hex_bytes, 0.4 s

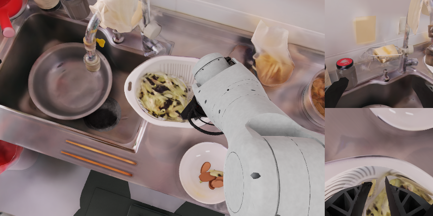R 116 817 223, 0 100 0, -87 0 -49, 22. L -440 656 344, 72 26 64, 66 1 -75, 82. Camera 937, 0 96 28, 100 0 0

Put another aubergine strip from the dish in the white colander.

A508D463A7F380E5F9BB5800800800800800800000
